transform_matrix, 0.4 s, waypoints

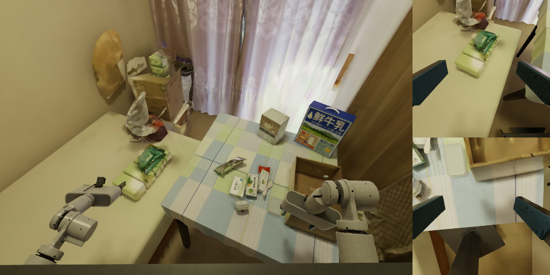R 367 -352 186, 18 -11 -98, -53 -85 0, 94. L 530 417 187, 76 1 -65, -2 -100 -4, 94. Base. Camera 57 -2 949, 71 0 -71, 0 -100 0
right matrix: 0.829 -0.531 0.176 0.367 -0.520 -0.847 -0.111 -0.352 0.208 0.001 -0.978 0.186; gripper: 0.094
left matrix: 0.648 -0.018 0.761 0.530 -0.040 -0.999 0.010 0.417 0.760 -0.036 -0.649 0.187; gripper: 0.094
base: 0.000 0.000 0.000

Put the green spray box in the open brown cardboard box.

right matrix: 0.829 -0.531 0.176 0.367 -0.520 -0.847 -0.112 -0.352 0.209 0.001 -0.978 0.186
left matrix: 0.648 -0.019 0.762 0.530 -0.041 -0.999 0.010 0.417 0.761 -0.038 -0.648 0.188
base: 0.020 -0.005 0.030
